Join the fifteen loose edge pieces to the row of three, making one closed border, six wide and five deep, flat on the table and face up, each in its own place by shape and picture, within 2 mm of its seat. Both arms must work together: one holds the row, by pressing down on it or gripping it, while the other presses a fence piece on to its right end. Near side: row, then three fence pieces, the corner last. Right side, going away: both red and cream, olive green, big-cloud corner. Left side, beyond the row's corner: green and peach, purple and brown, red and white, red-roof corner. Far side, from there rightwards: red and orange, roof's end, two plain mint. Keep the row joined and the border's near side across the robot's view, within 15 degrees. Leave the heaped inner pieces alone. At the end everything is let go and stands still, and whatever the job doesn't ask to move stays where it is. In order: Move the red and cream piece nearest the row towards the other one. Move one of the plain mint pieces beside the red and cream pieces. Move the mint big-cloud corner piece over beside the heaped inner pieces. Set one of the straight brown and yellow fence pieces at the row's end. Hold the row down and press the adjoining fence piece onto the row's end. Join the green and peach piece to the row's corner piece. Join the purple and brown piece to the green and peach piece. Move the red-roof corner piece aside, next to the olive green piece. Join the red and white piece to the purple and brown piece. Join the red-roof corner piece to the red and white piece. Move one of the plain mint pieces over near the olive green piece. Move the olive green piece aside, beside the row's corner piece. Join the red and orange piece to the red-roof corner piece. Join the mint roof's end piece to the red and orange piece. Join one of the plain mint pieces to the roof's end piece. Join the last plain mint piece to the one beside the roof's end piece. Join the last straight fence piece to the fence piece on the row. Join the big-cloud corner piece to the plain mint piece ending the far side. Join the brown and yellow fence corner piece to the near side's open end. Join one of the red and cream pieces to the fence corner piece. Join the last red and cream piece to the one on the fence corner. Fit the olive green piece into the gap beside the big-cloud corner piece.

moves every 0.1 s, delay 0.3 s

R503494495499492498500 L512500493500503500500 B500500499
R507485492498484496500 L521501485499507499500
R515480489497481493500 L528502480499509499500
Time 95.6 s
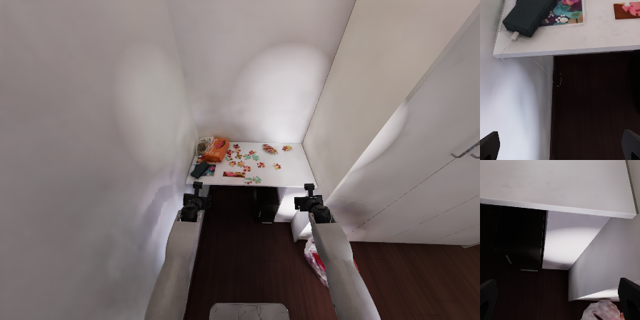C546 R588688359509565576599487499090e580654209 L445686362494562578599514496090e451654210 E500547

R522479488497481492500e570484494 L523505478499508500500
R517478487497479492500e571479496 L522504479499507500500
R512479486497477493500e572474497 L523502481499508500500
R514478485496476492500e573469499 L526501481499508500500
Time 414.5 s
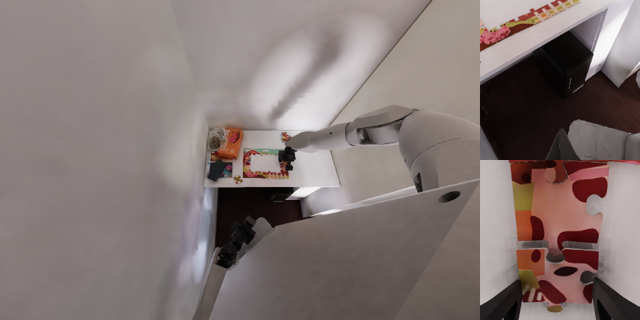C564 R572743361502600500400502501052e618600320 L510701264548562562579501439000e460634129 E462565

hold
R501500499
R502500499
R502500499
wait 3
R500499500
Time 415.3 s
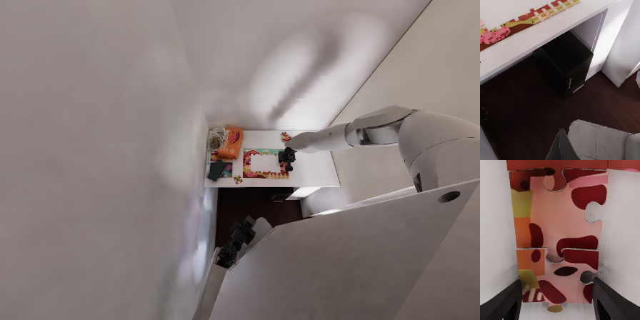C564 R572744361502600500400502501052e618600320 L510701264548562562579501439000e460634129 E462565

R499499501
hold
hold
hold
hold
R500498500500500500514
R500498500500500500506
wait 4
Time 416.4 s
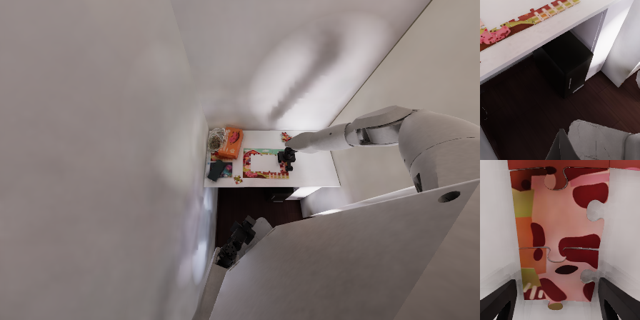C564 R572744361502600500400502501058e618600320 L510701264548562562579501439000e460634129 E462565

R500492499
R500485499
R501474501
R503466505
R502461507
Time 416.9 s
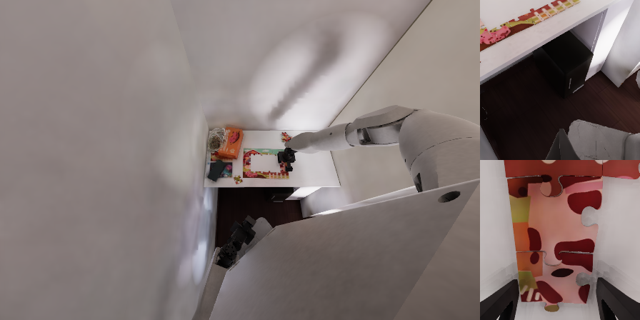C564 R571742358502600499400502500057e620598320 L510701264548562562579501439000e460634129 E462565

R502461506
R502476504
R502491502
hold
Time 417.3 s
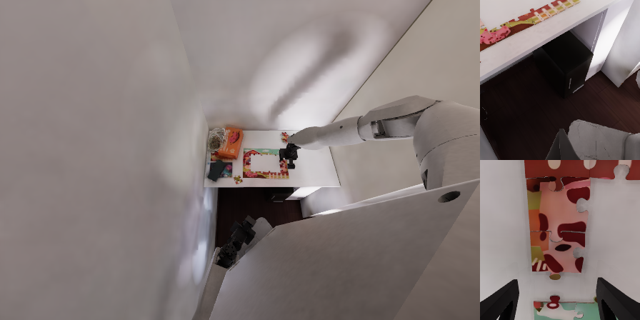C564 R572728359502600499400502501057e625591321 L510701264548562562579501439000e460634129 E462565

hold
hold
hold
hold
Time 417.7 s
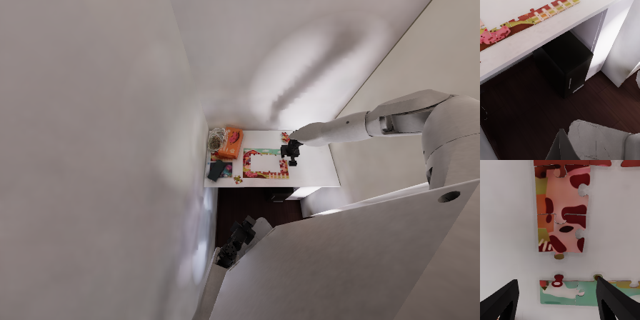C564 R572726361502600500400502501057e627588321 L510701264548562562579501439000e460634129 E462565

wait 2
R501500515500508500515
R502500530500515500515
R502499528501511500509
R500498514501523500500
R499499502501539500500
R501500499501545500500
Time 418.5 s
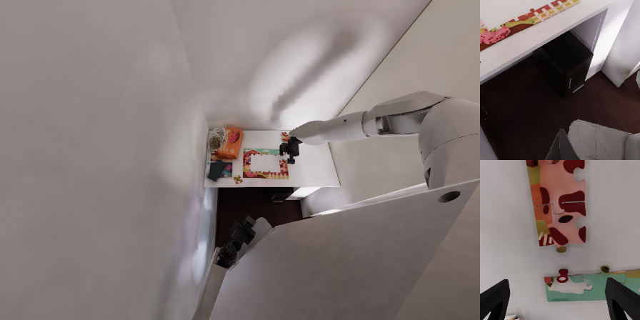C564 R573726368502600500401502515072e626589321 L510701264548562562579501439000e460634129 E462565

R505503495500544499500
R506503495500544499500
R503502496500544499500
R502511509500532500500
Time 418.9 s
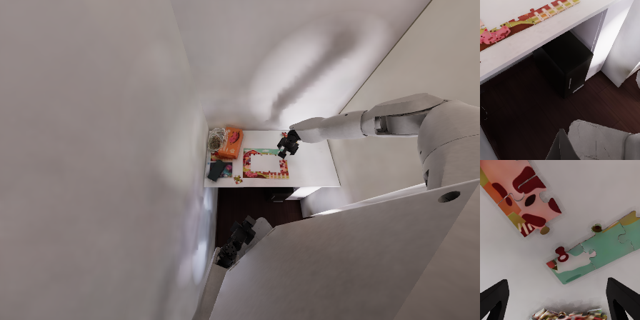C564 R572725370501600501429500570072e626591320 L510701264548562562579501439000e460634129 E462565

R503520518499518500500
R502520519500511500500
R498518511500511501500
R497517507500511501500
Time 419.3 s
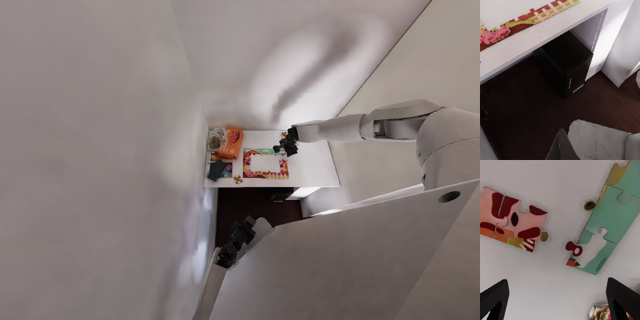C564 R573729373503600500469501595072e624596319 L510701264548562562579501439000e460634129 E462565

R500517504500510500500
R501514501499508500500
R500508501500505500500
R500505505500505500500
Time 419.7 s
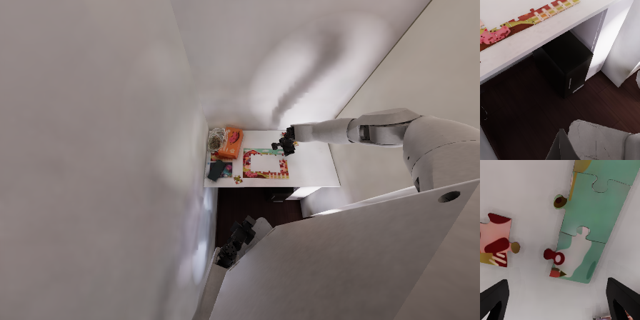C564 R572736377501600499483501599072e618602318 L510701264548562562579501439000e460634129 E462565

R500505506500507500500
R501505507501508500500
R500505505500507501500
R501506504500507500500
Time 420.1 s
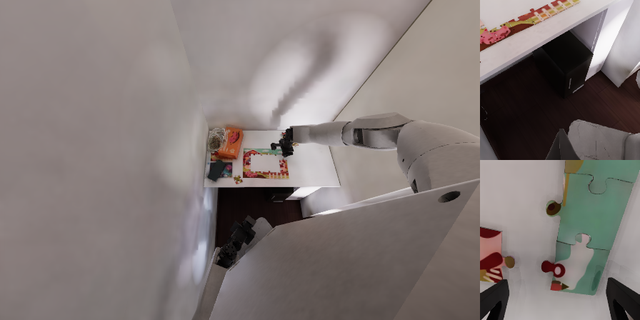C564 R572739378501600499492502600072e615606317 L510701264548562562579501439000e460634129 E462565

R502505505500506500500
R500502503
hold
R501499502
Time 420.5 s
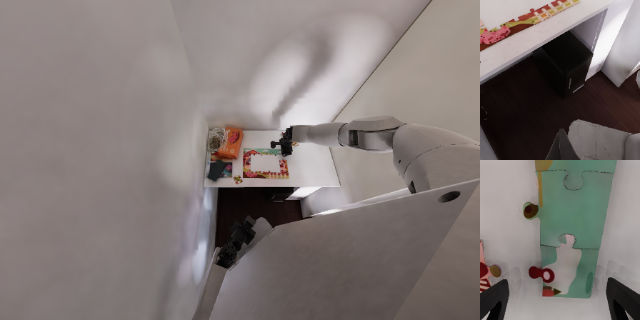C564 R572741379500600498502502600072e612608316 L510701264548562562579501439000e460634129 E462565

R502499501
R502499501
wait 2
R500502502
R500505503
R499506504
R497506503
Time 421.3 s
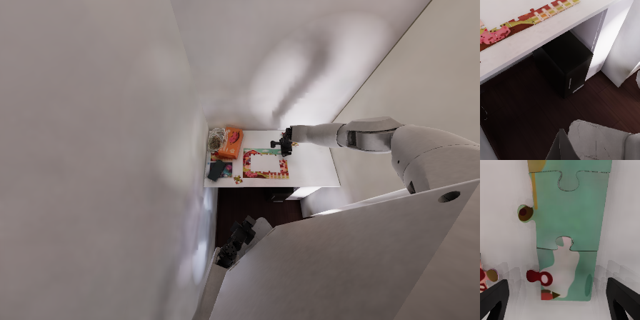C564 R572741380501600498503502600072e611610316 L510701264548562562579501439000e460634129 E462565

R496503502
R497500502
R499499501
hold
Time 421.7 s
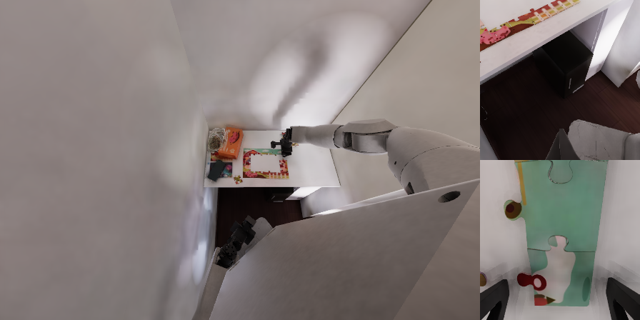C564 R573744381500600498503502600072e609611316 L510701264548562562579501439000e460634129 E462565

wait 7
R500500500
hold
hold
hold
hold
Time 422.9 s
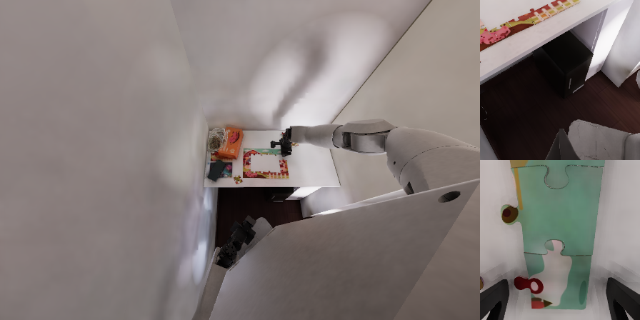C564 R573744381500600498503502600072e609611316 L510701264548562562579501439000e460634129 E462565

R499500499
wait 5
R503494502
R506488505
R504490504
R507494505
R503498503
R501499501
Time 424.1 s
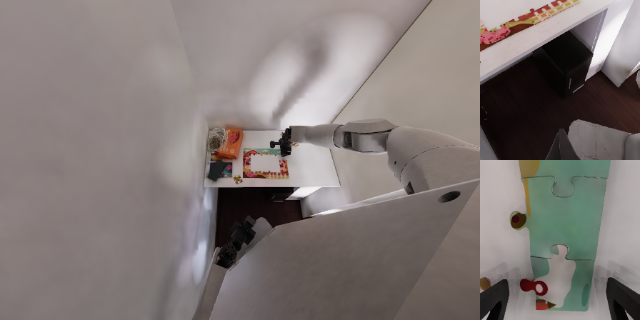C564 R572742381500600498502502600072e609611316 L510701264548562562579501439000e460634129 E462565

R499499500
hold
hold
R499501499
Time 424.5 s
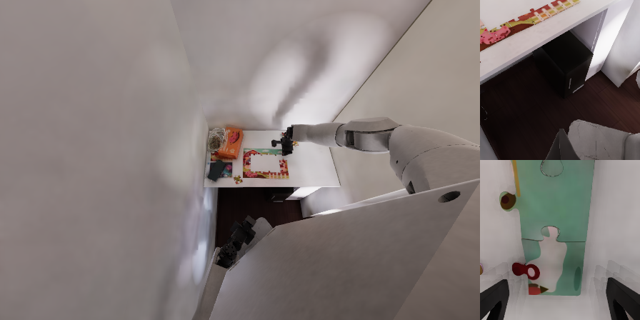C564 R574742382500600498502502600072e610610316 L510701264548562562579501439000e460634129 E462565

R497503498
R495505497
R496504497
R498502499
hold
R502499501
R502499501
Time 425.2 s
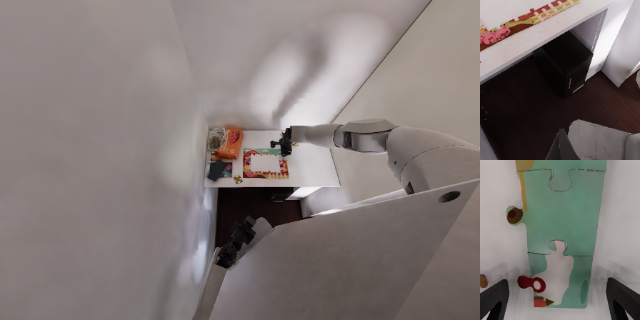C564 R572743380500600498502502600072e609611316 L510701264548562562579501439000e460634129 E462565

hold
hold
R502501499
R502504498
R502503498
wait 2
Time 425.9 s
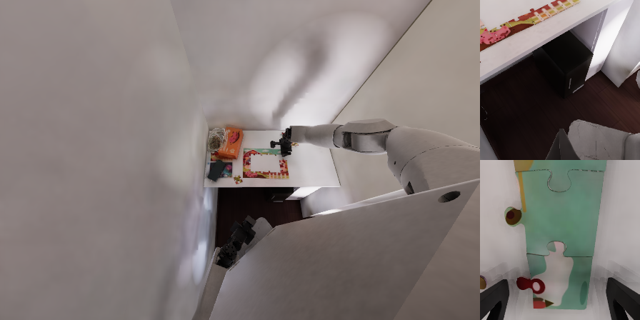C564 R573744381500600498503502600072e609611316 L510701264548562562579501439000e460634129 E462565

hold
hold
R499500499
R498500499
R498500499
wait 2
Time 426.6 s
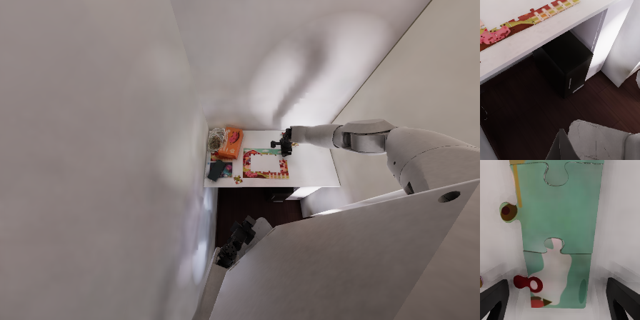C564 R573744381500600498503502600072e609611316 L510701264548562562579501439000e460634129 E462565

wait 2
R500499500500500500495
R500498500500500500495
R500498500500500500492
R500499500500500500492
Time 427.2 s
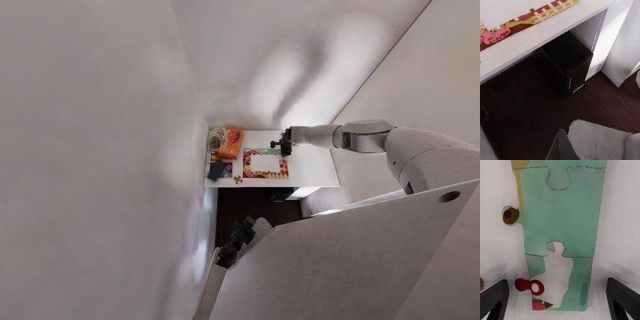C564 R572744381500600498503502600070e608612316 L510701264548562562579501439000e460634129 E462565

R500499500500500500492
R501499500500500500495
hold
hold
